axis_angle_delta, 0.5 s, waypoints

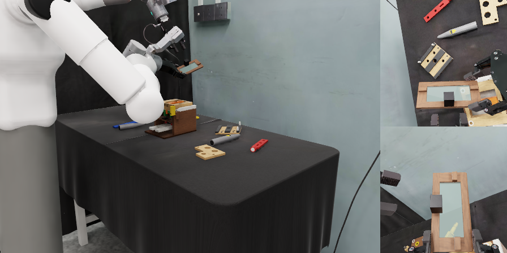R 538 5 253, 93 25 -26, 8 -84 -54, 49. L 564 38 338, 25 -46 -85, -93 15 -35, 27. Camera -209 -975 360, 61 75 -26, 77 -63 -1

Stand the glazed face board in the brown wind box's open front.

right position: 0.0 0.0 0.1; rotation: 0.12 -0.87 0.49 0.2; gripper: 0.7
left position: 1.2 -2.3 -4.8; rotation: -0.66 0.40 -0.64 0.5; gripper: 2.7
